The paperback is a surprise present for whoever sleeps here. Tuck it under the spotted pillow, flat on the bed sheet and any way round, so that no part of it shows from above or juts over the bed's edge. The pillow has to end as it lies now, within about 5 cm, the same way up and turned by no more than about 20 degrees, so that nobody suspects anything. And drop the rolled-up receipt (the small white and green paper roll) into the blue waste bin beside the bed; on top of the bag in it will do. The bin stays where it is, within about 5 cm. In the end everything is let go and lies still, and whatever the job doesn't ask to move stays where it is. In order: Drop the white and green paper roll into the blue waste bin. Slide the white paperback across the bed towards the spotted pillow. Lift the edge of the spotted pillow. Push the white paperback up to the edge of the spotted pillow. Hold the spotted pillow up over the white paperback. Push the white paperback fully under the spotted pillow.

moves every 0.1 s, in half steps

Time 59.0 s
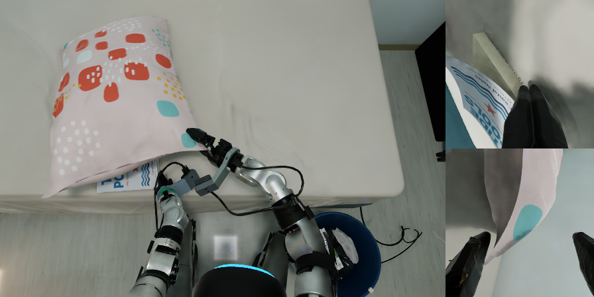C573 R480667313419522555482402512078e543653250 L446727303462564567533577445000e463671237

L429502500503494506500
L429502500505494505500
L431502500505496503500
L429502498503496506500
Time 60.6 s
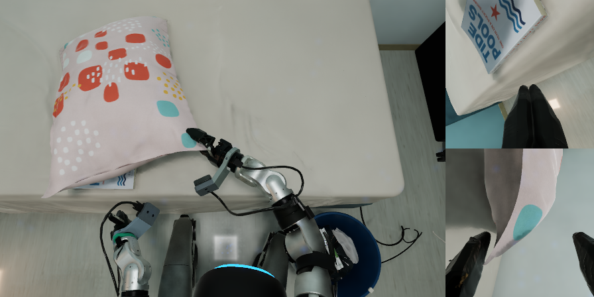C573 R480667313419522555482402512078e543653250 L422708269456564563554575461000e452668199

L410406437526462500500
L407408433524462500500
L405408429525462502500
L404406427523462503500
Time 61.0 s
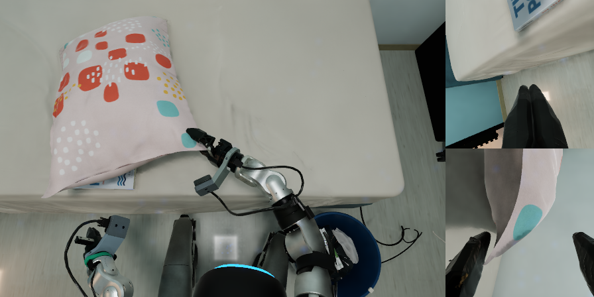C573 R480667313419522555482402512078e543653250 L408696257444560558563576482000e452664191

L404408423523460503500
L401406422523460503500
L431432444515472506500
L459456470509486509500
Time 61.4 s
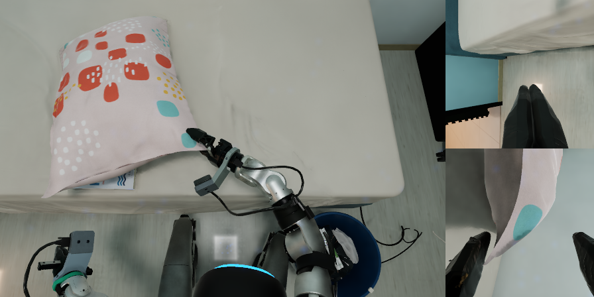C573 R480667313419522555482402512078e543653250 L396686246436556552567574501000e452661187

L482474488503496510500
L487478492501498510500
L487480492501496510500
L487480492501496510500
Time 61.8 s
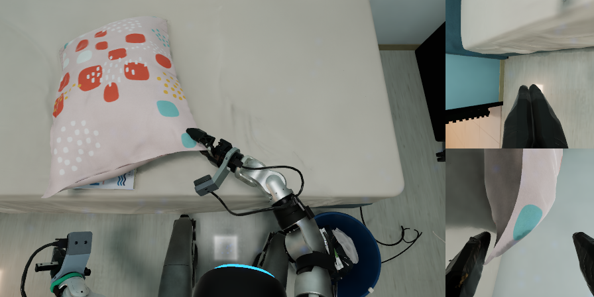C573 R480667313419522555482402512078e543653250 L395684246435555552566575503000e452661187

L489484494501498508500
L491490495
L496494499
hold
